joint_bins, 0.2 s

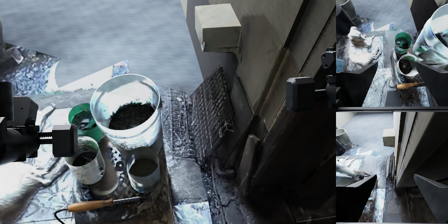R joints 0 71 74 -45 0 1, 353 -307 276, 74 1 -67, 0 -100 -2, 86. L joints -4 78 68 -44 2 1, 355 279 197, 59 -7 -80, -11 -99 1, 86. Camera 13 52 700, 60 -8 -80, -14 -99 0

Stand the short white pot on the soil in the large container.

128 128 128 128 128 128 255 124 136 121 128 130 128 255
